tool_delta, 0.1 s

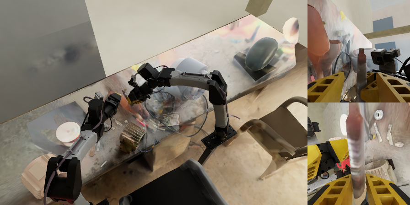R -106 818 569, -73 58 -35, 46 80 38, 17. L -172 803 573, 40 28 88, 32 -94 15, 48. Camera 1037, 1 82 57, 100 -2 0

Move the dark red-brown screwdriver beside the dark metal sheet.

R500500500500500500493 L500502523500501500491
